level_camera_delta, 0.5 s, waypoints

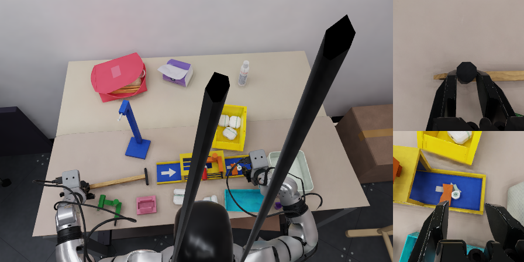R 192 908 372, -14 77 63, 97 0 22, 41. L -389 943 317, -12 71 70, 98 -1 19, 20. Camera 1004, 0 87 49, 100 -1 0

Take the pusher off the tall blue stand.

R500500500500500500501 L496511498500499500487
